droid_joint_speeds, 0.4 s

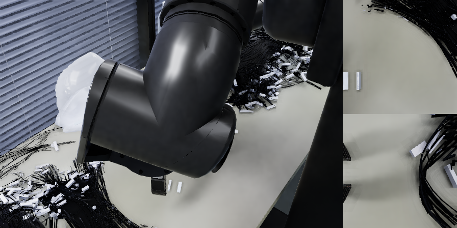R joints -24 -11 72 -86 -136 -70 -65, 296 -30 13, 0 1 -100, -100 6 0, 30. L joints 35 58 -22 -129 108 10 67, 114 249 80, -1 0 -100, 50 -86 -1, 105. Camera -246 665 707, 49 -60 -63, -77 -63 0

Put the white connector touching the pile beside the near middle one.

[-0.09, -0.08, 0.12, -0.24, 0.11, -0.20, -0.23, 1.00, 0.00, 0.00, 0.00, 0.00, 0.00, 0.00, 0.00, 0.00]
